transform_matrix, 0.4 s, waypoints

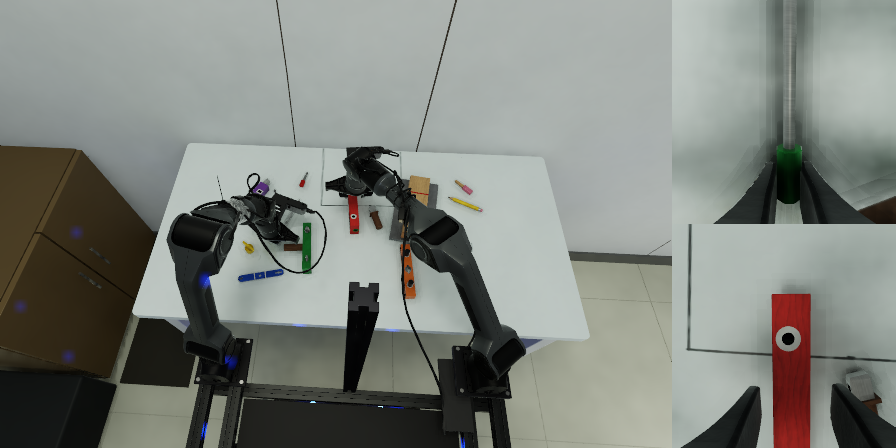R 451 2 89, 26 3 -97, 9 -100 -1, 40. L 332 224 14, 9 -3 -100, -36 -93 0, 13. Camera -179 21 1016, 49 3 -87, 4 -100 -1
right matrix: 0.962 0.093 0.257 0.451 0.088 -0.996 0.030 0.002 0.259 -0.007 -0.966 0.089; gripper: 0.040
left matrix: 0.930 -0.357 0.087 0.332 -0.356 -0.934 -0.033 0.224 0.093 -0.001 -0.996 0.014; gripper: 0.013

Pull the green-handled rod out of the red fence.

right matrix: 0.963 0.102 0.251 0.450 0.083 -0.993 0.084 0.000 0.257 -0.060 -0.964 0.090; gripper: 0.041
left matrix: 0.930 -0.357 0.088 0.333 -0.355 -0.934 -0.032 0.225 0.094 -0.001 -0.996 0.013; gripper: 0.028
